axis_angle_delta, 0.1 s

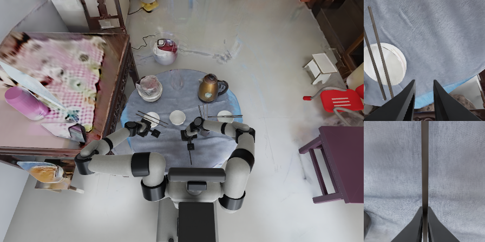R 381 5 59, 4 3 -100, -13 99 2, 6. L 388 274 165, 20 -6 -98, -88 42 -21, 20. Camera -140 48 1279, 48 0 -88, 1 -100 0

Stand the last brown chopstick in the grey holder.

right position: 0.5 -0.9 1.3; rotation: -0.06 -1.00 0.03 2.5; gripper: 0.0
left position: 0.0 0.0 0.0; gripper: 2.0
